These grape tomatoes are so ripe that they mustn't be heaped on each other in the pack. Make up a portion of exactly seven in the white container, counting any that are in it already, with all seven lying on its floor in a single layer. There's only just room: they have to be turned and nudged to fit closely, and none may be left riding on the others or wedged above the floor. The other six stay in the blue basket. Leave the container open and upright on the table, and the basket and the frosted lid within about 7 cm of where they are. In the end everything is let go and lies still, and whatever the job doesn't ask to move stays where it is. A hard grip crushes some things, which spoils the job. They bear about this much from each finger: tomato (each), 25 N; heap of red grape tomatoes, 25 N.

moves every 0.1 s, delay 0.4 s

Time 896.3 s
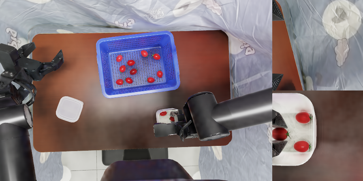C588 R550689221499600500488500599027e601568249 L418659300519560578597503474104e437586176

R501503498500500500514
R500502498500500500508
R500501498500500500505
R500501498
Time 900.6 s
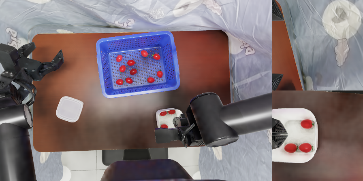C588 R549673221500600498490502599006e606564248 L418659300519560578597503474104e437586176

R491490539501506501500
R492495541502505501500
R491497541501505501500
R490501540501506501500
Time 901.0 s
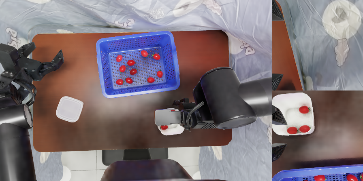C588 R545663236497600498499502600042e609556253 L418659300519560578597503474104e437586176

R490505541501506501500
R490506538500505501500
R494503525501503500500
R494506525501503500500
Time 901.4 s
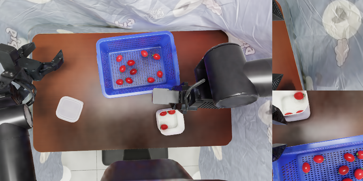C588 R542662251495600499507501600042e608553257 L418659300519560578597503474104e437586176

R493511528500505500500
R491513538501506499500
R494507523500503500500
R493508523500503500500
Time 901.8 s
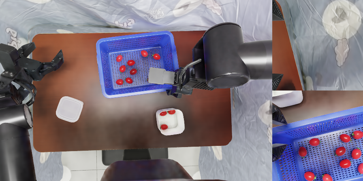C588 R539665261495600498513502599042e604553260 L418659300519560578597503474104e437586176

R494513528500505499500
R492516535501505499500
R494510521501503499500
R495511520500503499500e485509502
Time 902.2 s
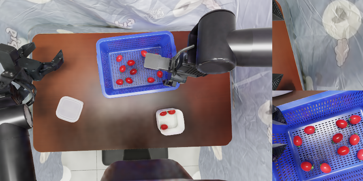C588 R537669271495600498519503598042e599554263 L418659300519560578597503474104e437586176

R493514523499504499500
R493515525500505499500
R493512520500504499500
R495509516500503499500
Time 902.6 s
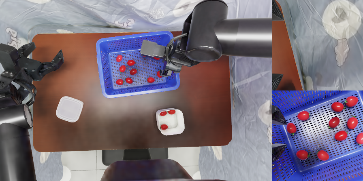C588 R534674282496600499524501597042e593556266 L418659300519560578597503474104e437586176

R495507514500503499500
R496507511
R496506509500502499500
R498505506
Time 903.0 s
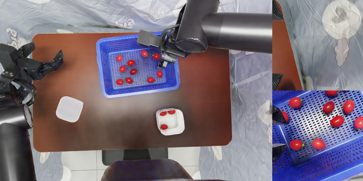C588 R532679291498600499530501595042e586559267 L418659300519560578597503474104e437586176

R498504505500502499500
R498504506
R497504505
R497503505500501500500
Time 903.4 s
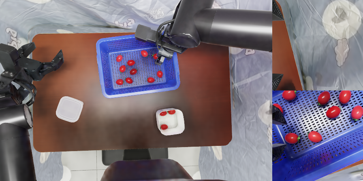C588 R531681295499600499533501594042e582560268 L418659300519560578597503474104e437586176

R499502503
R499501500
R498501499
R498501500
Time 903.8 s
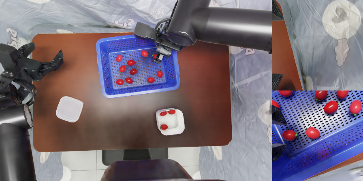C588 R531682297500600500535500594042e580560268 L418659300519560578597503474104e437586176

hold
hold
hold
hold
hold
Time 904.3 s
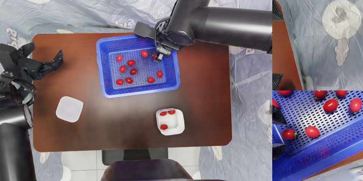C588 R531682297500600500535500594042e578561268 L418659300519560578597503474104e437586176

hold
R499508500500503500500
R499517500500506500500
R499520498500505500500
R500520497
R500515499
R501511498
R501505499499500500492
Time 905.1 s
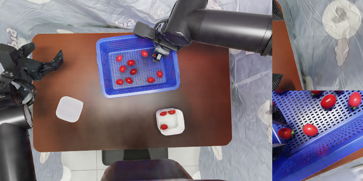C588 R530687298500600500540500592042e576563267 L418659300519560578597503474104e437586176

R501502499499500500492
R501500500500500500484
R500500500501500500486
R500500500500500500490
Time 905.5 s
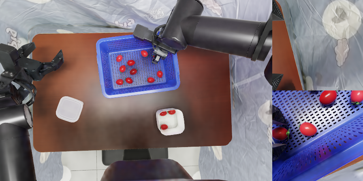C588 R530692297499600499540501591041e573566266 L418659300519560578597503474104e437586176

R501500500500500500495
hold
hold
hold
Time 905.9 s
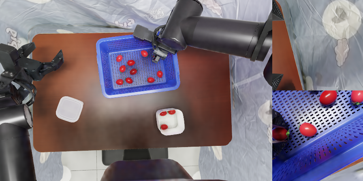C588 R530692297499600500540501592027e573566266 L418659300519560578597503474104e437586176

R501485497500500500506
R502470494
R502458487500496502500
R504453478501492503500
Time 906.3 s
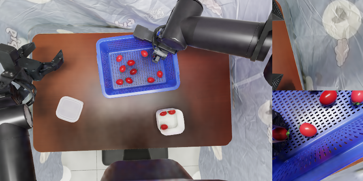C588 R530692297499600500540500592027e575565266 L418659300519560578597503474104e437586176

R508458465501491503500e545489489
R509464458500491503500e542492484
R507476457499492503500
R506483463500493502500
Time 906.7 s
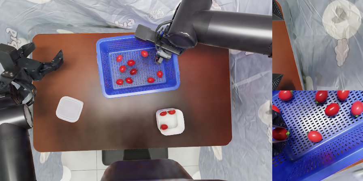C588 R532678290499600499535501593027e585561266 L418659300519560578597503474104e437586176

R507487465500494501500
R505492475499496501500
R506494475500496501500
R507493471501495500500
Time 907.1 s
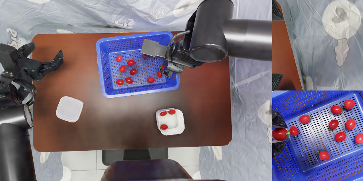C588 R536667276496600500525501597027e599557261 L418659300519560578597503474104e437586176

R509493461499494500500
R504495474499496501500
R506497475500496500500
R507497470501495500500e507497495
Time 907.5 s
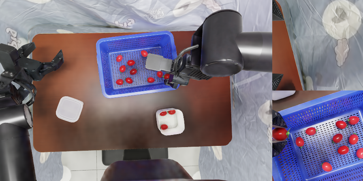C588 R539663265495600501518500598027e605556257 L418659300519560578597503474104e437586176

R509497459499493500500e508497494
R507498475499495499500
R506499477500496499500
R506500470500495499500
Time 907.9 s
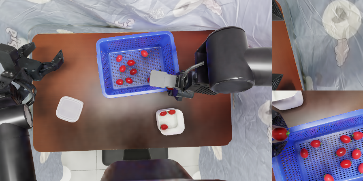C588 R541662253495600500512500599027e608556254 L418659300519560578597503474104e437586176

R509501459499494499500
R506501473499496500500
R506503473499496499500
R506505472500495499500e498504498
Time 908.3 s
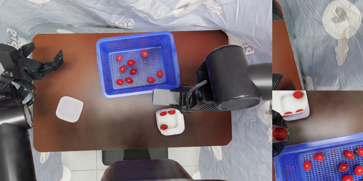C588 R544661243496600500505500600027e611556252 L418659300519560578597503474104e437586176

R506506465499495499500e497505498
R505504473499495499500
R503506480499496499500
R502507484500496499500
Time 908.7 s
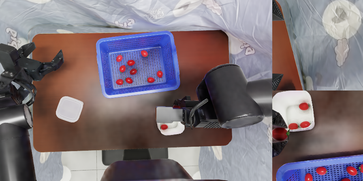C588 R547662232497600500499500600027e612558249 L418659300519560578597503474104e437586176

R502508487500497499500
R501507489
R501505492499498500500e495501505
R501504493e494500507
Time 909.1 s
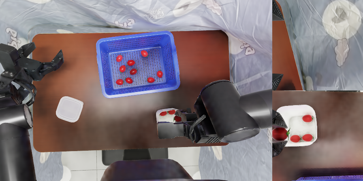C588 R549665224499600500493500600027e610560248 L418659300519560578597503474104e437586176

R501504496501498499500
R501504496501498499500
R500504493
R500503496
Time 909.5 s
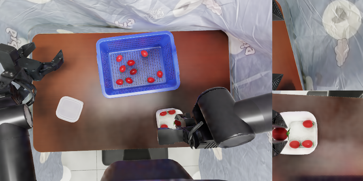C588 R550667220499600499491501600027e609561248 L418659300519560578597503474104e437586176

R499502497e497500504
Re497499505
hold
R500500502
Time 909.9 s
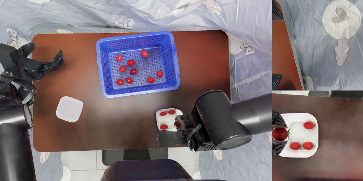C588 R550668218500600500489500599027e608562249 L418659300519560578597503474104e437586176

hold
hold
hold
hold
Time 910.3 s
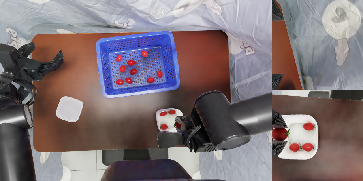C588 R550668218500600500489500599027e607562249 L418659300519560578597503474104e437586176

R500515500
R500530500
R503530498
R503527497
R502525498
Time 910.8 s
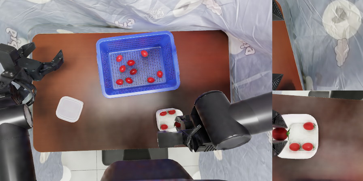C588 R549670219499600500489500599027e607563249 L418659300519560578597503474104e437586176

R502522498
R502518497
R502514498
R502509497
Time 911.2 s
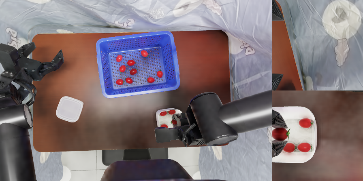C588 R550682219500600500489500599027e603566249 L418659300519560578597503474104e437586176

R501508498
R500508498
R500508498
R501507498
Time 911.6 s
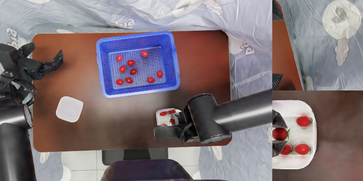C588 R550687219500600500489500599027e601568249 L418659300519560578597503474104e437586176

R501507498
R501505498
R500503498499500500514
R500503498499500500508
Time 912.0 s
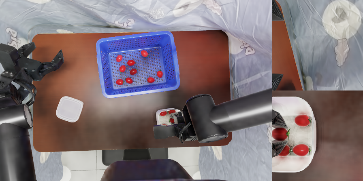C588 R550690219500600500489500599027e600569249 L418659300519560578597503474104e437586176

R500502499500500500505e502502496
Re502502496
hold
hold
